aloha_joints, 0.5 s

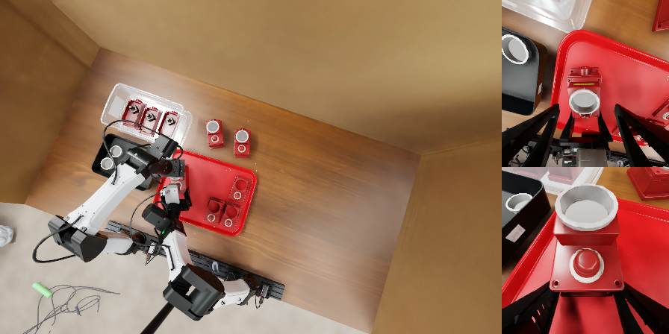R joints 68 121 69 -2 32 35, 257 163 24, 66 27 -70, 37 -93 -1, 67. L joints -9 106 84 -69 -1 -31, 334 190 110, -1 0 -100, 35 -94 -1, 78. Camera 365 -132 944, 10 4 -99, 34 -94 0
[-0.158, 1.843, 1.468, -1.204, -0.010, -0.537, 0.83, 1.183, 2.109, 1.197, -0.033, 0.560, 0.615, 0.72]

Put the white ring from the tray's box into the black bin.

[-0.165, 1.821, 1.374, -1.132, -0.014, -0.553, 0.84, 1.183, 2.110, 1.197, -0.033, 0.564, 0.613, 0.27]
